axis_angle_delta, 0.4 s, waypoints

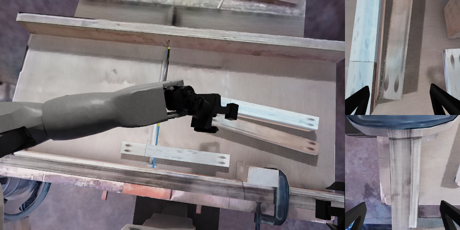R 224 -441 194, 0 18 -98, 100 -2 -1, 89. L 448 -122 139, -5 -54 -84, -100 8 0, 71. Camera 294 -47 925, 19 8 -98, 11 -99 -6

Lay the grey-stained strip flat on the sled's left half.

right position: 0.0 0.0 0.0
left position: 6.3 -7.2 1.4; rotation: -0.13 -0.25 -0.96 2.0; gripper: 7.2
